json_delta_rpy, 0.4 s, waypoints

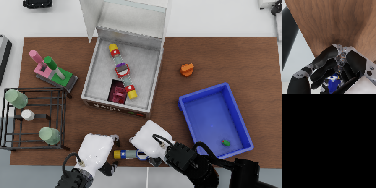R 235 26 49, -37 37 -85, 71 71 0, 36, tips -56 110 186, -63 170 204, -63 120 151, -83 124 141, -103 129 132. L 234 99 45, -4 -58 -82, 100 -8 1, 39, tips 36 109 188, 38 183 198, 43 127 147, 64 131 139, 85 135 132. Camera 159 4 976, 26 3 -96, 2 -100 -3

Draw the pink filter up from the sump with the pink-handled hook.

{"right": {"rotation": {"roll": -0.1, "pitch": 0.2, "yaw": 0.0}, "grip": 0.00, "thumb": {"thumb_x": 0.0, "thumb_y": -0.5, "thumb_z": 0.2}, "index": {"index_x": 0.0, "index_y": -0.2, "index_z": 0.0}}, "left": {"position": {"x": 16.1, "y": 1.2, "z": 52.8}, "rotation": {"roll": 0.7, "pitch": -0.4, "yaw": -5.5}, "grip": 0.50, "thumb": {"thumb_x": 0.0, "thumb_y": 0.6, "thumb_z": 0.0}, "middle": {"middle_x": 0.0, "middle_y": 0.0, "middle_z": -0.1}}}
